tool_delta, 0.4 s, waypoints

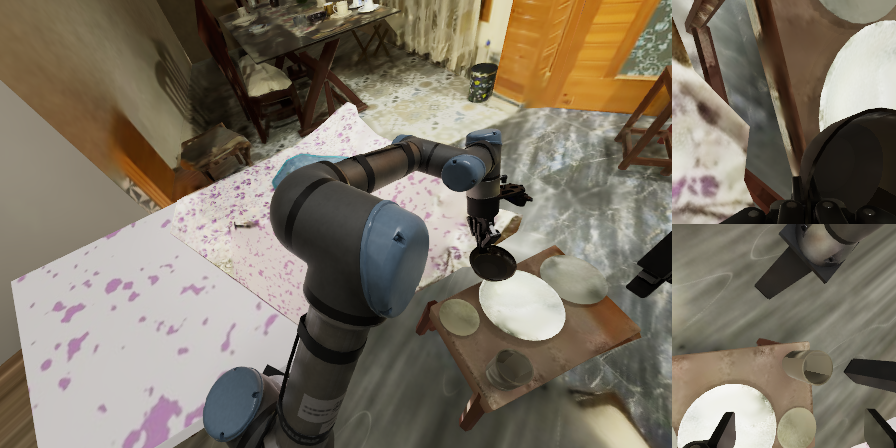R 372 433 173, -31 91 -27, -89 -37 -26, 87. L 281 696 428, 4 91 -41, 11 -41 -90, 6. Camera 785, -15 75 64, 98 20 0

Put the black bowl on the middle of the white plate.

R500500500500500500501 L545591534500497507494
